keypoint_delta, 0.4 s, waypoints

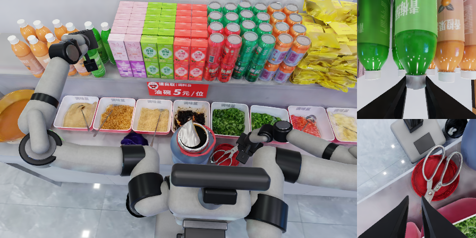R 297 921 332, -12 98 -18, -82 0 57, 21. L -375 575 685, -31 50 81, -93 0 -36, 28. Camera 1042, 0 87 49, 100 0 0

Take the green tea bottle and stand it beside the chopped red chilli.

R530454500563513503435494558 L506462479535503513484503492
